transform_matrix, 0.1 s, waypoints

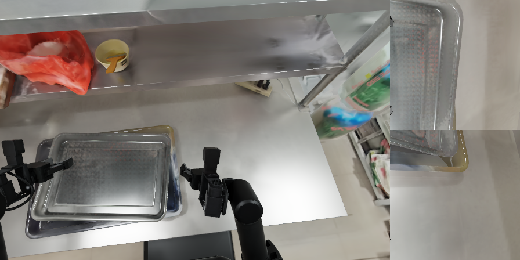R 361 -53 149, 63 17 -76, -2 -97 -23, 84. L 425 446 144, 58 -29 -76, -14 -96 25, 84. Camera 181 -16 909, 40 -6 -92, -9 -100 2
right matrix: 0.780 -0.017 0.626 0.361 -0.160 -0.972 0.172 -0.053 0.605 -0.235 -0.761 0.149; gripper: 0.084
left matrix: 0.803 -0.145 0.578 0.425 0.034 -0.957 -0.288 0.446 0.595 0.251 -0.764 0.144; gripper: 0.084

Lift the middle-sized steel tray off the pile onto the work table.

right matrix: 0.784 -0.013 0.621 0.362 -0.156 -0.972 0.177 -0.016 0.601 -0.236 -0.763 0.141; gripper: 0.070
left matrix: 0.865 -0.121 0.488 0.420 0.035 -0.954 -0.299 0.491 0.501 0.275 -0.820 0.140; gripper: 0.070
